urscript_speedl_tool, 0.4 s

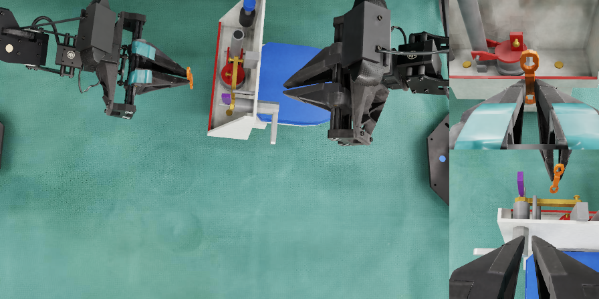R 111 551 190, -78 62 7, 9 0 100, 2. L -37 668 248, 95 29 -7, -7 -1 -100, 7. Camera 801, 4 98 20, 100 -4 0

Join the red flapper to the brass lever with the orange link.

speedl(in_tool([0.000, 0.000, 0.000, 0.00, 0.00, 0.00]), a=5) # right
rq_move(247) # right
speedl(in_tool([0.022, -0.026, 0.036, -0.01, 0.11, 0.01]), a=5) # left
rq_move(255) # left
